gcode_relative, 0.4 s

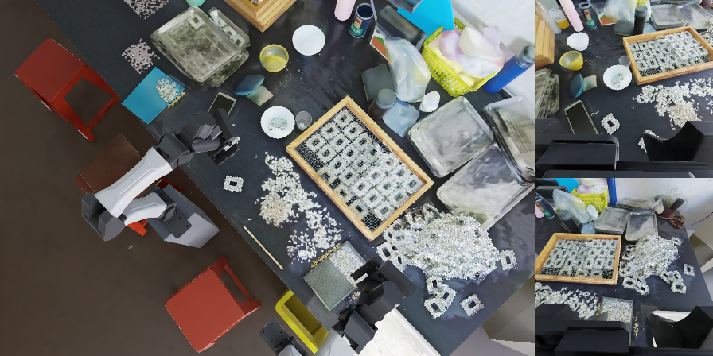R 336 -300 214, 74 2 -67, 3 -100 1, 74. L 289 293 173, 67 -17 -72, -27 -96 -3, 73. Camera 141 -60 1320, 15 16 -98, 73 -68 0

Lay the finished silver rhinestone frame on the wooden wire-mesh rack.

T2 G91 G1 X-36.6 Y-10.7 Z-42.5 A0.6 B1.7 C-8.2 S73.2
